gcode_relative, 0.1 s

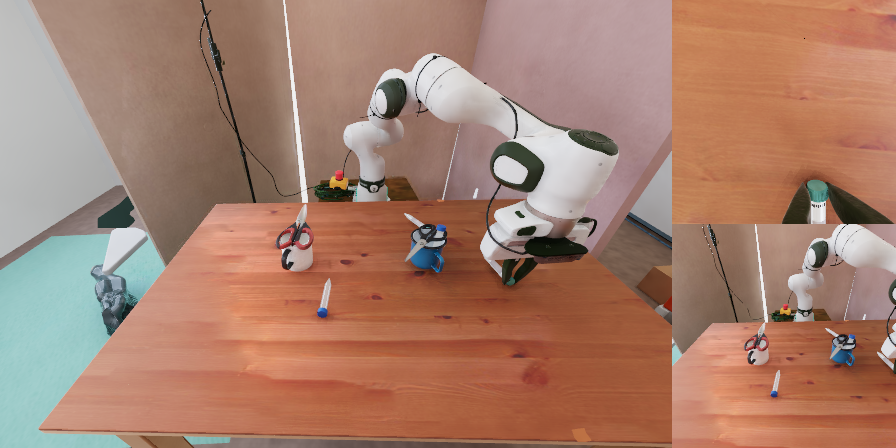R 681 233 17, -9 -1 -100, 4 -100 0, 20. Camera 1112 -184 490, -83 1 -55, 3 100 -4

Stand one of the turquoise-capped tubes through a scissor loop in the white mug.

G91 G1 X-0.2 Y0.1 Z13.5 A0.0 B0.0 C0.0 S0.0
